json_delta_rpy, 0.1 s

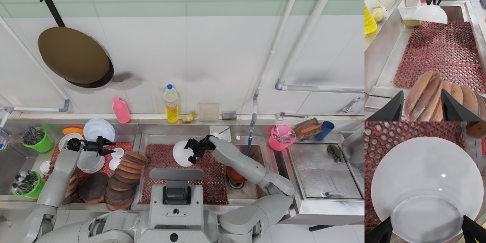R 480 -55 493, 15 49 -86, 36 78 51, 79. L 453 402 579, 16 -88 -44, -99 -13 -9, 45. Camera -94 -37 1651, 57 3 -82, 2 -100 -2

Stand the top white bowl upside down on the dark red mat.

{"right": {"position": {"x": -2.6, "y": -6.9, "z": -4.3}, "rotation": {"roll": -2.1, "pitch": 0.7, "yaw": -0.8}, "grip": 0.43}, "left": {"position": {"x": -0.6, "y": 11.6, "z": -3.0}, "rotation": {"roll": 2.1, "pitch": -0.7, "yaw": 0.8}, "grip": 0.51}}
